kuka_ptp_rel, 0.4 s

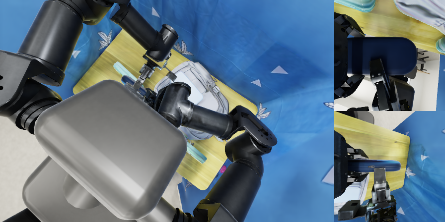R joints -57 -14 90 -127 -81 68 -44, 198 137 219, 20 55 -81, 97 -1 24, 38. L joints -84 28 -130 -92 55 62 -93, 194 193 213, -96 -5 -26, -24 -30 92, 105. Camera 138 -40 893, 10 8 -99, 64 -77 0

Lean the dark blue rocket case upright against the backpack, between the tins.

R: PTP_REL {A1 -0.04, A2 0.06, A3 0.09, A4 0.06, A5 -0.54, A6 -0.08, A7 -0.70}
R: GRIP(15.9)
L: PTP_REL {A1 -0.21, A2 0.00, A3 -0.45, A4 0.09, A5 0.32, A6 -0.74, A7 0.11}
L: GRIP(106.6)
